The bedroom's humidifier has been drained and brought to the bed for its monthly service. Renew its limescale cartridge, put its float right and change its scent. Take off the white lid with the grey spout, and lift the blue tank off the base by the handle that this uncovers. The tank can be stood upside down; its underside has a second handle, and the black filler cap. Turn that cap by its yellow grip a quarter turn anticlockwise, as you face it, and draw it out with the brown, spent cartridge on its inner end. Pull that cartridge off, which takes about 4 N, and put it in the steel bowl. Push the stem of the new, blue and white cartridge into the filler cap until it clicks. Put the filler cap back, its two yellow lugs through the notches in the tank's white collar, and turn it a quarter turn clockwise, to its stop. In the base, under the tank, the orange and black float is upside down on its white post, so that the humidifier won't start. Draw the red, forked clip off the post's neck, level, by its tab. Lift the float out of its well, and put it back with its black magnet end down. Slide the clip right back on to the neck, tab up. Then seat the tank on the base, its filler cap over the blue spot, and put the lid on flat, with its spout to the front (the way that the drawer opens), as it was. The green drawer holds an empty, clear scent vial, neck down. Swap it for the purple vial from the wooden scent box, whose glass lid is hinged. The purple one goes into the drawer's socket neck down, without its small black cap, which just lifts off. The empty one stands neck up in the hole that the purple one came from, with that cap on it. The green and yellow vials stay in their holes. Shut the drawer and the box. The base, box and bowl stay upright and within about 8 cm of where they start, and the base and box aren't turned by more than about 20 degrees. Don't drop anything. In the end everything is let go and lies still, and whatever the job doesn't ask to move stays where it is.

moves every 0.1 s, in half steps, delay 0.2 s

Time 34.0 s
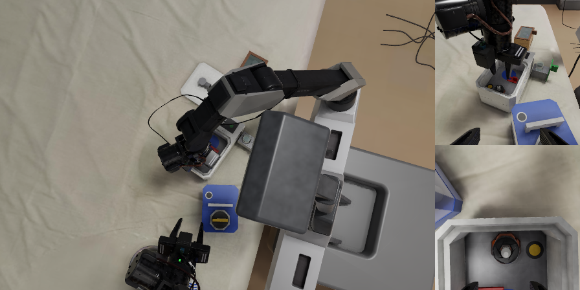C579 R484746291500600500416500555038 L481710243513571569598500482047

hold
hold
R491526487
R479554475
R487572480
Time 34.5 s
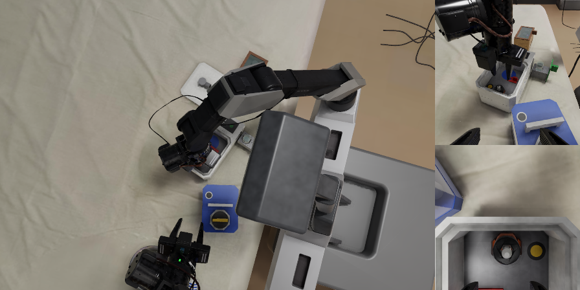C579 R483746291499600500417499555038 L481710243513571569598500482047

R502576492
R504542500
R501512502
R497498499
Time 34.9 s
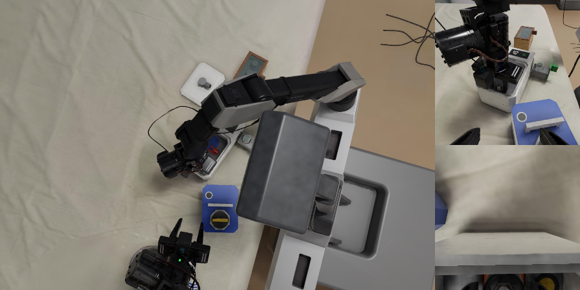C579 R482758288500600501417500556038 L481710243513571569598500482047

hold
R501500497500500500478
R501500497500500500478
R499500498500500500486
